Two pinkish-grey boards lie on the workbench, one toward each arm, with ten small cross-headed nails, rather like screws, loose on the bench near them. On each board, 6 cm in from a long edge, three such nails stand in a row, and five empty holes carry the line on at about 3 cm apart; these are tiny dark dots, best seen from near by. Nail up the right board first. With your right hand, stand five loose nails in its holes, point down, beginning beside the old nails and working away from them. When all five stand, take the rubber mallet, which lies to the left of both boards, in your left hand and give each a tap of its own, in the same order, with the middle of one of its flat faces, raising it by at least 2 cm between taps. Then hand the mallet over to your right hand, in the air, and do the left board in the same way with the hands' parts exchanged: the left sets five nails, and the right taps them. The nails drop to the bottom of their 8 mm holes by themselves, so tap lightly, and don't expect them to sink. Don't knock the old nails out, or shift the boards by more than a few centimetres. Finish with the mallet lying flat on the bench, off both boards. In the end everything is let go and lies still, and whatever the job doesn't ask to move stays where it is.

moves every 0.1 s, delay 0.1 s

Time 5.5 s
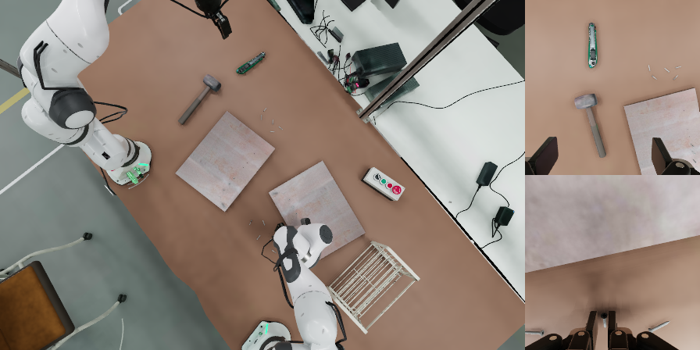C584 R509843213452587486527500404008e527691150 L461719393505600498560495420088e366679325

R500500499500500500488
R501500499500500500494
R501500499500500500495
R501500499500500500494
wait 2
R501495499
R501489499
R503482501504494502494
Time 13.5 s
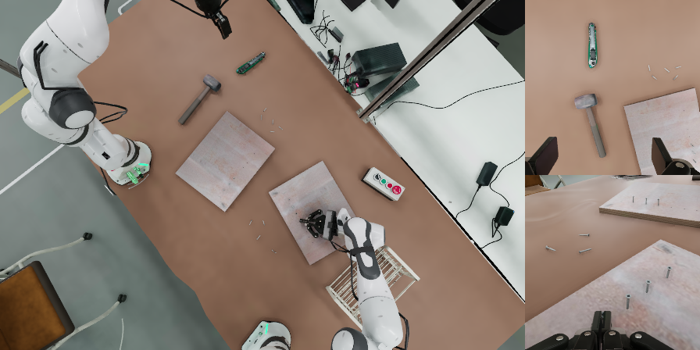C584 R541837234417554514519504598006e568716144 L461719393505600498560495420088e366679325

R500499500500500500509
hold
R500495500
R500488500
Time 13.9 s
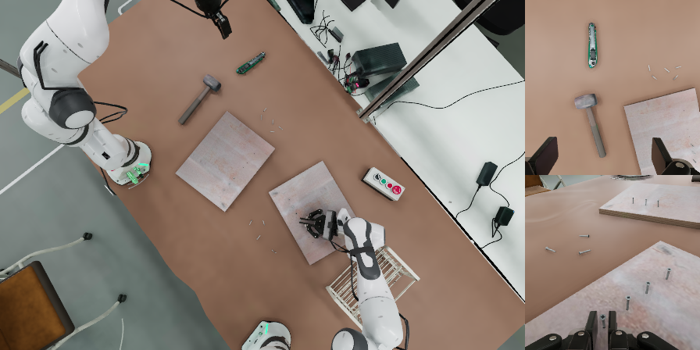C584 R541835234417554514519504598015e567713143 L461719393505600498560495420088e366679325

R498482499496503499500
R497480499493506499500
R492486498485512499500
R489491499478518499500
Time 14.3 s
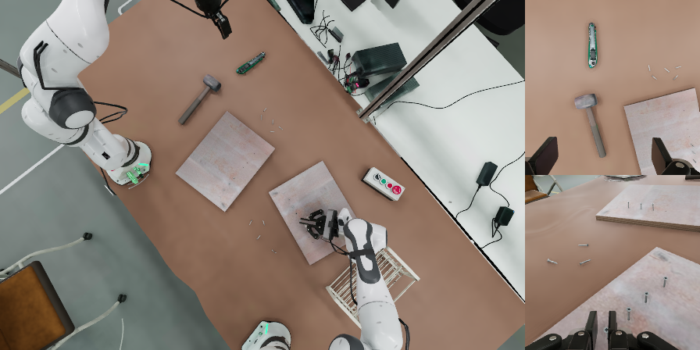C584 R539829234418556515529517594015e562708142 L461719393505600498560495420088e366679325

R486497498474522498500
R485498499472524498500
R485500498473526498500
R486501499474526498500
